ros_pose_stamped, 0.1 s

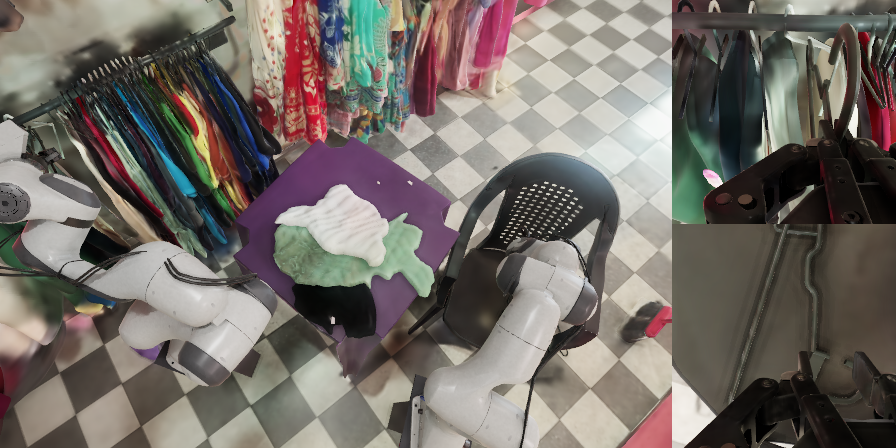R 558 -655 -185, -8 0 -100, 27 96 -2, 36. L 179 754 541, 47 67 -57, 82 -57 1, 7. Camera -97 -93 1292, 41 14 -90, 32 -95 0
right_pose: {position: {x: 0.5577, y: -0.6553, z: -0.1845}, orientation: {x: -0.135, y: -0.990, z: 0.003, w: 0.039}}
right_gripper: {position: 0.0360}
left_pose: {position: {x: 0.1789, y: 0.7539, z: 0.5408}, orientation: {x: -0.785, y: -0.413, z: -0.410, w: 0.212}}
left_gripper: {position: 0.0069}

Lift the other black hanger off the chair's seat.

right_pose: {position: {x: 0.5558, y: -0.6554, z: -0.2432}, orientation: {x: -0.134, y: -0.990, z: 0.005, w: 0.038}}
right_gripper: {position: 0.0358}
left_pose: {position: {x: 0.2098, y: 0.7972, z: 0.4991}, orientation: {x: -0.788, y: -0.414, z: -0.407, w: 0.207}}
left_gripper: {position: 0.0000}
